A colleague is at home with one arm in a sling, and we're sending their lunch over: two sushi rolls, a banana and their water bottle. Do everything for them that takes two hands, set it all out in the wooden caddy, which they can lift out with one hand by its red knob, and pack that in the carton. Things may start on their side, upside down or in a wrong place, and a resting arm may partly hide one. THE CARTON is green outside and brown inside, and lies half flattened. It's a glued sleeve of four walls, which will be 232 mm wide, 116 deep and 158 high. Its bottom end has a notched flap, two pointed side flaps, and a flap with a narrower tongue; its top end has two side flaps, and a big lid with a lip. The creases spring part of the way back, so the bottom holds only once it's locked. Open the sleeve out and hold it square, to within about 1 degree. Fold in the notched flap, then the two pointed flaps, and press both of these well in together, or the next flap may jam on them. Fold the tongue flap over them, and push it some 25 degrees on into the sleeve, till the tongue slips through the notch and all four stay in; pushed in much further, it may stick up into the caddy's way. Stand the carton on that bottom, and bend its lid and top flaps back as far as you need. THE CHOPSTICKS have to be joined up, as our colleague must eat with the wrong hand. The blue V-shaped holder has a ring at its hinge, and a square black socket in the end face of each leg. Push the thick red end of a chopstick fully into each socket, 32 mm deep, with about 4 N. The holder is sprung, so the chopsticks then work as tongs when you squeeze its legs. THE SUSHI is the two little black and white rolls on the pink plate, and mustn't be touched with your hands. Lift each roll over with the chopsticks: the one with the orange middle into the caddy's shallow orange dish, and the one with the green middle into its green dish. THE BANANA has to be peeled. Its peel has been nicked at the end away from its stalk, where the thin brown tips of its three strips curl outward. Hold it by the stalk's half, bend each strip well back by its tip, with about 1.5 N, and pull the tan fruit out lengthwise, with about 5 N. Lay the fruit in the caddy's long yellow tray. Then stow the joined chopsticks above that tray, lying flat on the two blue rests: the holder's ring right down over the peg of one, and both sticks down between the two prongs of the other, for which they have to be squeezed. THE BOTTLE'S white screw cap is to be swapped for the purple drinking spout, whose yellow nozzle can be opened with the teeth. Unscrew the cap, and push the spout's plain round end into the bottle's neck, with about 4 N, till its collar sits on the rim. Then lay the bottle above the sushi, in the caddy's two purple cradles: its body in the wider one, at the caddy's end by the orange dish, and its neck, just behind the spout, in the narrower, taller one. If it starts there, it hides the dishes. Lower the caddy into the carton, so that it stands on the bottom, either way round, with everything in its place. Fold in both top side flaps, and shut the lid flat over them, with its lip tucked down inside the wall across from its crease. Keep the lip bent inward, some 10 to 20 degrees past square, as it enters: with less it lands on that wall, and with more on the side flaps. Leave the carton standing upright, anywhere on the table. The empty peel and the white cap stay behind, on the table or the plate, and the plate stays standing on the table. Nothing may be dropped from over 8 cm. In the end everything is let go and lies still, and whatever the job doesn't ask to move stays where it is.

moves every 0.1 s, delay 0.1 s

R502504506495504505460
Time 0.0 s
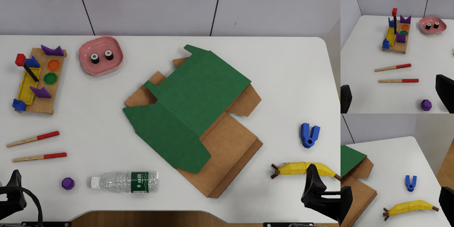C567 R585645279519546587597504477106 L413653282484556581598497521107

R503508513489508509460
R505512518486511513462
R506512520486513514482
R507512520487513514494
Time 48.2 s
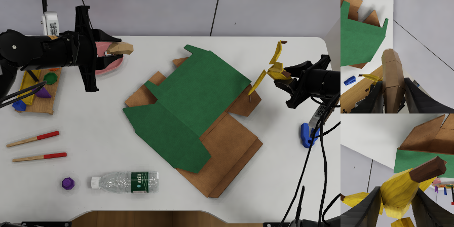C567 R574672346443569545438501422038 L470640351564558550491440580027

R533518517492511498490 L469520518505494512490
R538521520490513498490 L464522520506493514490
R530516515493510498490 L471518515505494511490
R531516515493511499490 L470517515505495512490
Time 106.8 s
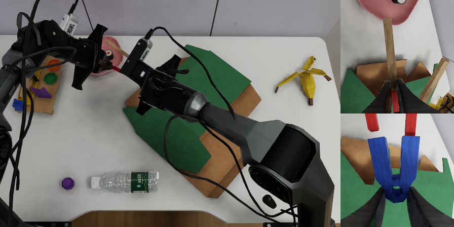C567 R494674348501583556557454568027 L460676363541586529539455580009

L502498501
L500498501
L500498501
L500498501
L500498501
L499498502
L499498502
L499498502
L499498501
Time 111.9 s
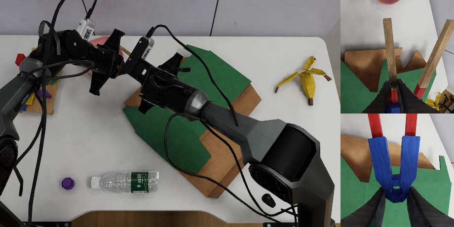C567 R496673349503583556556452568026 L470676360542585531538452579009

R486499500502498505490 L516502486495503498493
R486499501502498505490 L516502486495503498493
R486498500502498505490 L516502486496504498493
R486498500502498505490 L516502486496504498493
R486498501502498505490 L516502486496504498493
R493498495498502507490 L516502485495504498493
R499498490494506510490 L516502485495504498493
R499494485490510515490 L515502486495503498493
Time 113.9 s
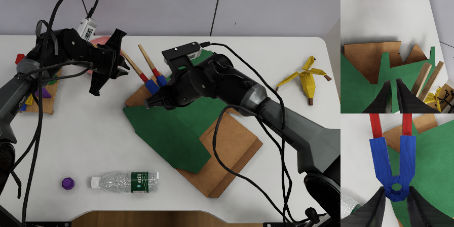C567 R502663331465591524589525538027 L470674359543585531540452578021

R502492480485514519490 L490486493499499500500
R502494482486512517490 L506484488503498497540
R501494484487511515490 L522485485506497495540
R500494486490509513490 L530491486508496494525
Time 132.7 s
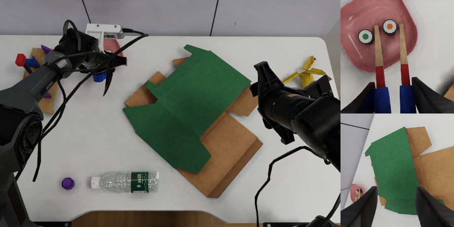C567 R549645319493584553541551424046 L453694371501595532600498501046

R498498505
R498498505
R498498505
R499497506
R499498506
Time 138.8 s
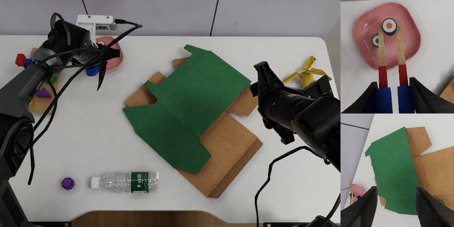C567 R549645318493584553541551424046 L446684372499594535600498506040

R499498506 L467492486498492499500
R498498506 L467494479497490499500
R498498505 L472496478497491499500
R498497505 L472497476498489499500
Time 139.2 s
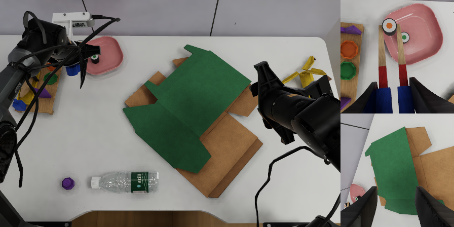C567 R549645318493584553541551424046 L435680368496594534599498515040

R498498505 L473498474498488499500
R498498506 L476500475499488499500
R499498506 L483499484500492500500
R499498505 L486504494500493500500
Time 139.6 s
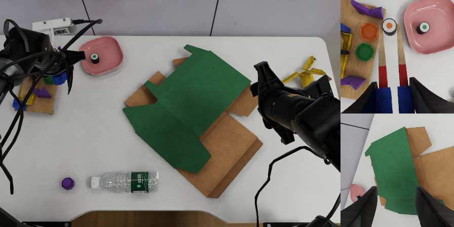C567 R549645318493584553541551424046 L427680361493595532596498527040

R498498505 L487507502500494500500
R498498505 L488509504500494500500
R499498506 L489511504500495500500
R499498506 L491512504499496500500
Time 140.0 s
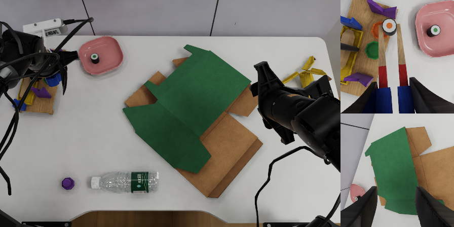C567 R549645318493584553541551424046 L423680361491594532594498534040

R498497505 L493512504499496500500
R498497505 L493512503499496500500
R498498505 L493511503499496500500
R499498506 L493510503499497500500
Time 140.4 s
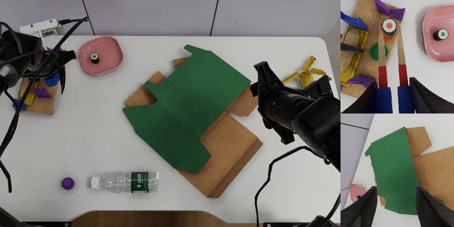C567 R549645318493584553541551424046 L420682361489594532592497538040

R499498506 L496509502
R498498505 L498507502
R498498505 L499506502
R498498505 L500505502
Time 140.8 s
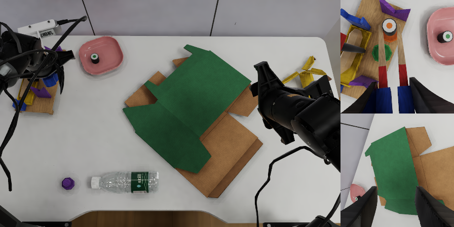C567 R549645318493584553541551424046 L419684362489594531592498540040

R499498506 L500505502
R499498506 L500505502
R498498505 L500505502
R498498505 L500505502
R498498505 L500503502
R499498506
R499498506
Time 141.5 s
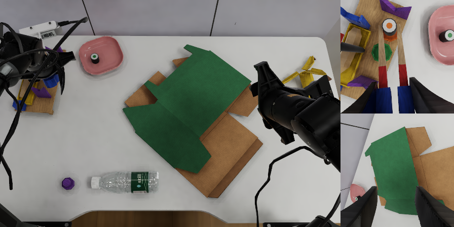C567 R549645318493584553541551424046 L419685362489595530592498540040

R498498505
R498498505
R498498505
R499498506
R499498506
R498498505
R498498505
R498498505
R499497506
R499498506
R498498505
R498498505
R498498505
R499498506
R499498506 L500504500
R498498505 L500508500
R498497505 L499508499
R498498505 L499510498
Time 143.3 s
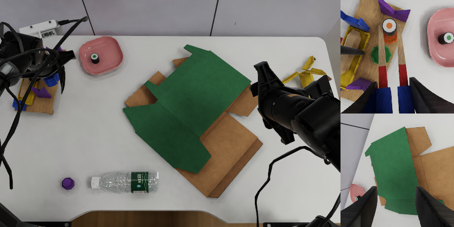C567 R549645319493584553541551424046 L419685363489594532592497540040

R499498506 L499511496
R499498506 L499511496
R498498505 L500511496
R498498505 L500512496
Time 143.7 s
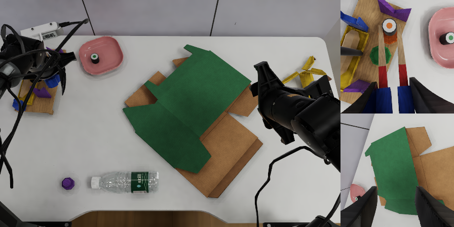C567 R549645319493584553541551424046 L419688363489594532592497540040

R498498505 L500510496
R499498506 L500507496
R499498505 L500505496
R498497505 L500504496
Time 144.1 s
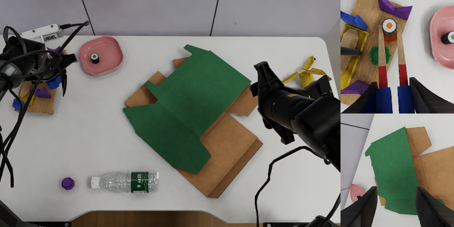C567 R549645319493584553541551424046 L419689363489594532592498540040

R498497505 L500504496
R499498506 L500504496
R499498506 L500504496
R498498505 L500503497
R498497505 L500503497
R498497505 L500503497
R499498506 L500503497
R499498506 L500502498
R498498505 L500502498
R498498505 L500502498
R498498505 L500502498
R499498506 L500502498
R499498506 L500501498
R498498505
R498498505
R498498505
R499498506
R499498506
R498498505
R498497505
R498497505
R499498506 L500500500500500500505
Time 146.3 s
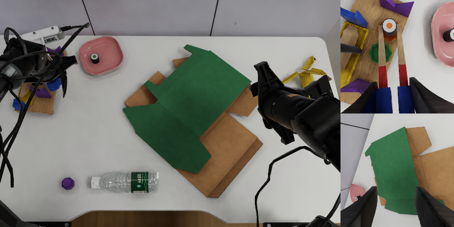C567 R549645319493584553541551424046 L419690362489595531592498540040

R499498505 L500500500500500500505
R498498505
R498498505
R498498505
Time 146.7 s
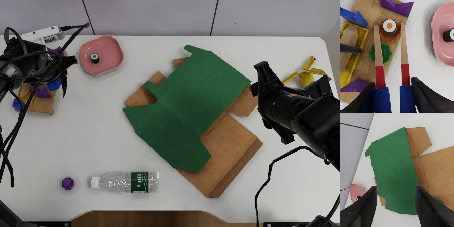C567 R549645319493584553541551424046 L419690362489595531592498540046

R499497506
R499498506 L500489500
R498498506 L500479500
R498498505 L510471499501503501500
R498497505 L521465498503506501500
R498498505 L533477503504509501500
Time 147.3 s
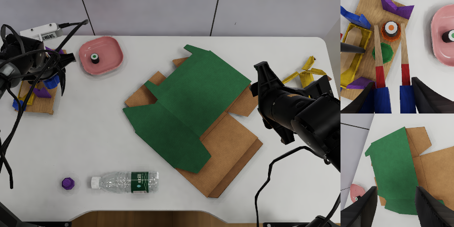C567 R549645319493584553541551424046 L419686362488594531592499539046

R499498506 L541492508504512500500
R499498506 L541501511504512501500
R499497505 L531502511504510501500
R498498505 L526505510503508501500
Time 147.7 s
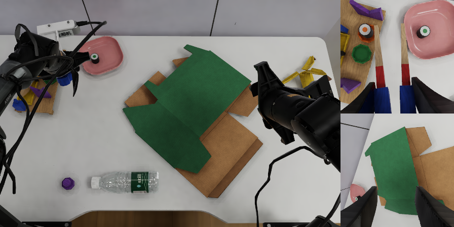C567 R549645319493584553541551424046 L432683363492593536596498527046

R498498505 L523506509503507500500
R498498505 L522507508503506500500
R498498505 L520506507503506500500
R499498506 L517505506502505500500
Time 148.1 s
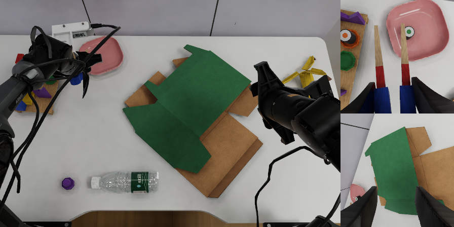C567 R549645319493584553541551424046 L438685365494592539598498522046

R499498506 L514505504501504501500
R498497505 L513505503501503501500
R498497505 L513504504501503500500
R498498505 L512503504501503500500
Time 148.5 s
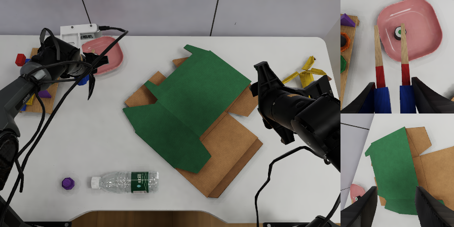C567 R549645319493584553541551424046 L441686366494592540598498518046

R499498506 L512503504501503500500
R499498506 L510501504
R498498505 L508500504
R498497505 L506499503
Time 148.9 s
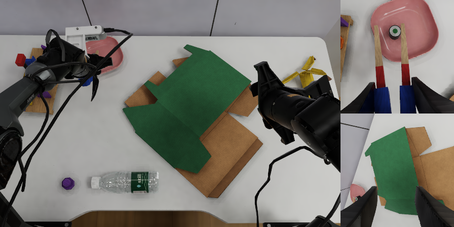C567 R549645319493584553541551424046 L443688366495592539599499516046

R498498505 L505498504
R499498506 L505498503
R499498506 L505498503
R498497505 L505498503
R498498505 L505498503
R498498505 L505498503
R499497506 L504498503
R499498506 L502498503
R498498505 L501499502
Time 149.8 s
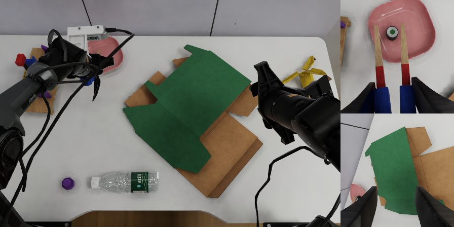C567 R549645319493584553541551424046 L445688367495591540599498515046

R498497505
R498497505
R499498506
R499498505
R498497505
R498498505
R499498506
R499498506
R498498505
R498497505
R498498505
R499498506
R499498506
R498498505
R498498505 L501506500
R498498505 L502512499499501500500
R499498506 L501511499
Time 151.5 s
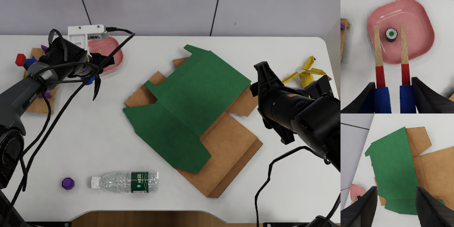C567 R549645319493584553541551424046 L445688368496591541599498515046

R499498506 L500514497
R498497505 L499514496
R498497505 L499515496
R498498505 L499511496
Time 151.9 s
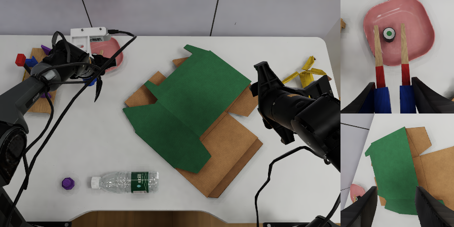C567 R549645319493584553541551424046 L446692368496591541599498514046

R499498506 L499511496
R499498506 L499511496
R498497505 L499513496
R498498505 L499513496
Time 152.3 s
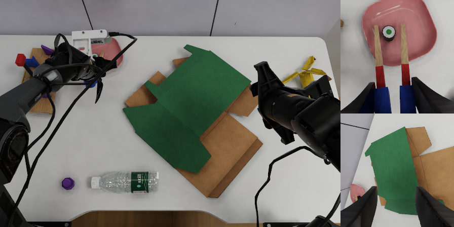C567 R549645319493584553541551424046 L446693368496591541599498514046

R498498505 L498510496
R499498506 L498506496
R499498506 L498504496
R498497505 L498504496
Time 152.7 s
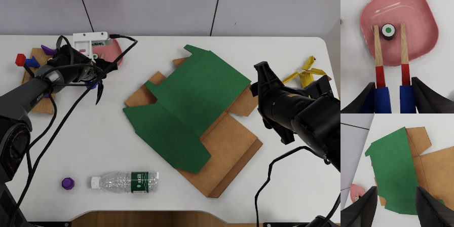C567 R549645319493584553541551424046 L446695368496591541599498514046

R498498505 L498504496
R498498505 L498504496
R499497506 L499504496
R499498506 L499502497
R498498505
R498498505
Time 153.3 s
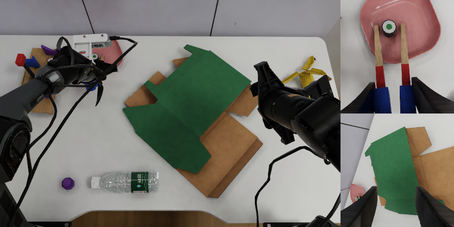C567 R549645319493584553541551424046 L445696367496592540599498514046

R498498505
R498498506
R499498506
R499498505
R498498505
R498498505
R499498506
R499497506
R498498505
R498498505
R498498505
R499498506
R498498505
R498497505
R498498505
R499498506 L500500500500500500492
R499498506 L500500500500500500492
R498497505 L500500500500500500495
R498497505
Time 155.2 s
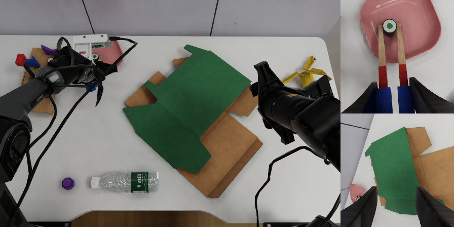C567 R549645319493584553541551424046 L445697367496592540599498514040

R498498505
R499498506
R499497506
R498498505
R498498505
R498498505
R499498505
R499497506
R499498506
R498498505
R498498505
R498498505
R499498506
R498498506
R498497505
R498498505
R499498506
R499497506
R498497505
R498498505
R498498505
R499498506
R499498506
R498498505
R498498505
R498498505
R498498506
R499498506 L500490500
R499498506 L500480500
R498497505 L499472500500499500500
R498498505 L499467500500498500500
R498498505 L495465496500491499500
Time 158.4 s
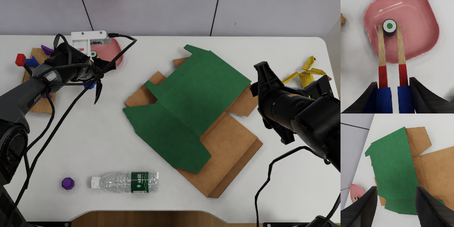C567 R549645319493584553541551424046 L445691367494591540599499515040

R498498506 L491465493499485499500
R499498506 L483472487499479498500
R499497506 L476479483500477499500
R498498505 L469488479500478500500
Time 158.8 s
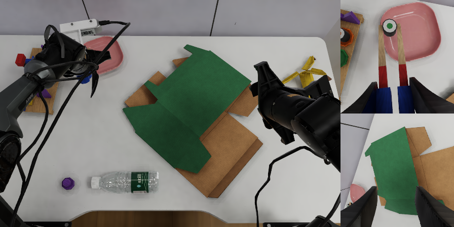C567 R549645319493584553541551424046 L440681365489592539594498533040

R498498505 L467495478499479500500
R498498505 L471499480499484500500
R499498505 L475502483499484500500
R498498506 L479504485499485501500
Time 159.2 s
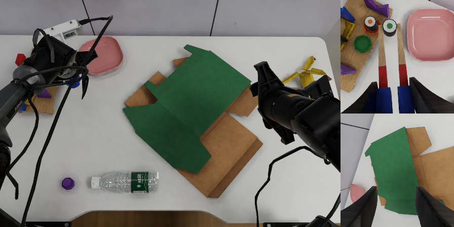C567 R549645319493584553541551424046 L432681359482592536586497551040

R498498506 L481505487499486501500
R499498505 L485503489499489501500
R499498505 L489504491499490501500
R498498506 L492505493499491501500
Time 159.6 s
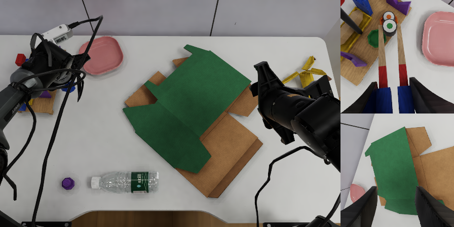C567 R549645319493584553541551424046 L428682357477591534579497561040

R498498505 L494507494498491501500
R498498505 L494509494498491501500
R499498506 L495511493497491501500
R499498505 L496512493497492501500
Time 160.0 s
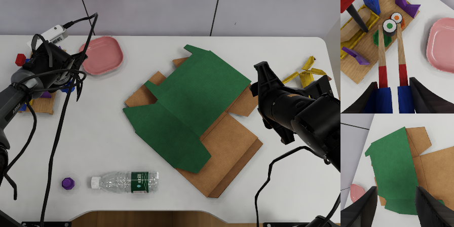C567 R549645319493584553541551424046 L426683356475591533573495569040

R498497505 L497509494497495501500
R498498505 L498507495497498501500
R499498506 L498505495497499502500
R499498506 L498505495497499502500
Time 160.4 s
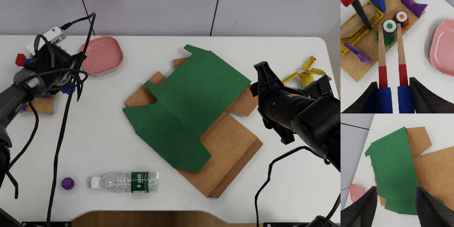C567 R549645319493584553541551424046 L426684356474591532570495571040

R498498505 L498505495497499502500
R498498505 L498505495497500502500
R498497505 L498505495497500502500
R499498506 L498505496497500502500
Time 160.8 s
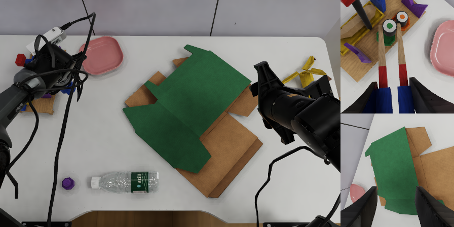C567 R549645319493584553541551424046 L426684356474591532570495572040

R499498506 L499505496497500501500
R498498505 L499504496497500501500
R498498505 L499504496497500501500
R498498505 L498504496497500501500
R499498506 L499504496497500501500
R499497506 L499504496497500501500
R498498505 L498504496497500501500
R498498505 L499504496497500501500
R498498505 L499504496497500501500
R499498506 L499504496497499501500
R499498506 L499504496497499501500
R498498505 L499505496497500501500
R498498505 L499504496497500501500
R498498505 L499504496497500501500
R499497506 L499504496497500501500
R499498506 L499504496497500501500
R498498505 L499504496497500501500
R498498505 L499505495497499501500
R498498505 L499506495497499501500
R499498505 L499505496
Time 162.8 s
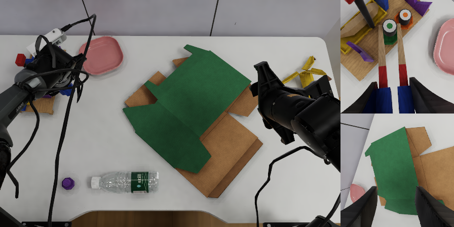C567 R549645319493584553541551424046 L425686355473592530569498572040

R498498505 L500503498
R498498506 L501500500
R499498506 L501498501500501500500
R499498505 L501498501
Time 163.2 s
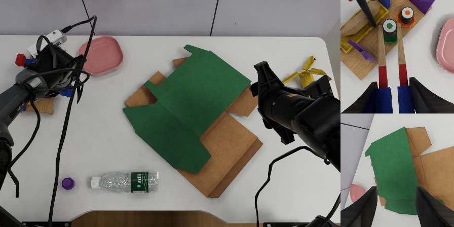C567 R549645319493584553541551424046 L425686354472592528569499572040

R498498505 L501498502
R498498505 L501498502
R498498505 L501498502
R499498505 L501498502
R499498506 L501498502
R499498506 L501498502
R498498505 L501498501
R498498505 L501498501
R498498505 L501498501
R498498505
R498497505
R499498506
R499498506
R498498505
R498498505
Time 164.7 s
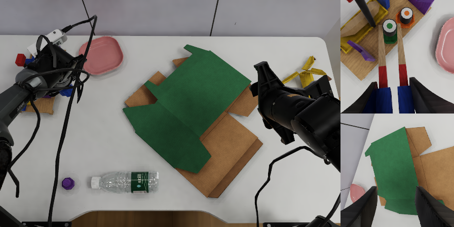C567 R549645319493584553541551424046 L425686355472592529570498572040

R498498505
R499498506
R498498506
R498498505
R498498505
R499498506
R499498506
R498498505
R498497505
R498497505 L500504500
R498498506 L499507499
R498498506 L499508499
R499498505 L499510498
R499497505 L499512499
R498498505 L498512499
R498498505 L498513499
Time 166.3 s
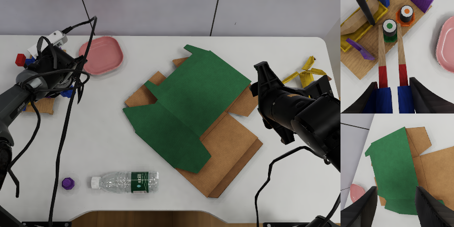C567 R549645319493584553541551424046 L426687354473592529569498572040

R499498506 L498514499
R499498506 L498512499
R498498505 L498510499
R498497505 L498508499
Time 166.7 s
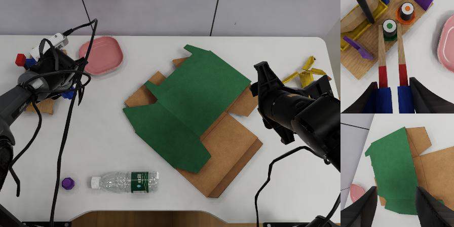C567 R549645319493584553541551424046 L426689354473592529569498572040

R498498505 L498507499
R499498506 L498506499
R499498506 L498503500
R498498505
